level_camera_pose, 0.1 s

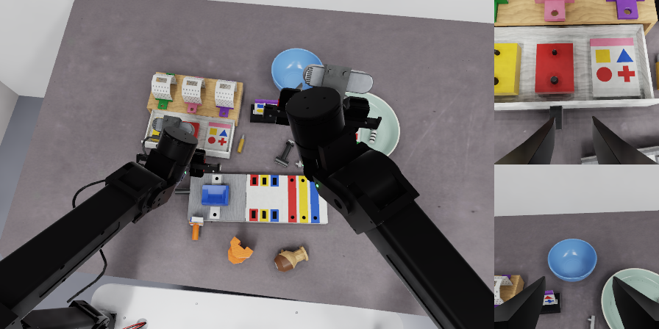R 120 475 282, 11 49 87, 99 2 -14, 56. L -134 688 249, 8 82 57, 99 1 -15, 29. Camera 763, 0 95 31, 100 0 0
R530619321511549587599502486056 L466672312508582557599501485029

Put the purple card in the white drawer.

R530619321511550586599500487056 L471669314507576565599500488069
